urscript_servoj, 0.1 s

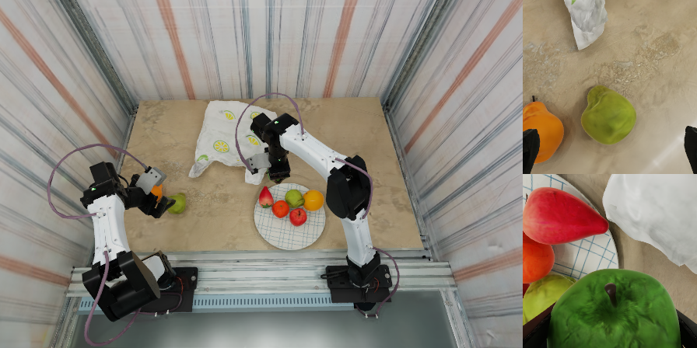R joints 38 120 110 -78 0 -62, 323 -53 124, 2 1 -100, 98 17 2, 64. L joints 27 62 48 -58 36 60, 235 316 151, 48 -40 -78, -63 -78 1, 94. Camera -169 -7 965, 50 0 -87, -1 -100 -1
servoj([0.6646, 2.0909, 1.9145, -1.3675, 0.0060, -1.0796]) # right
rq_move(84) # right
servoj([0.4685, 1.0878, 0.8348, -1.0102, 0.6212, 1.0498]) # left
rq_move(4) # left

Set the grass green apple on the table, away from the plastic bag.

servoj([0.6135, 2.0828, 2.0091, -1.5153, 0.0054, -1.1390]) # right
rq_move(114) # right
servoj([0.4810, 1.0740, 0.8655, -1.0552, 0.6405, 1.0834]) # left
rq_move(1) # left
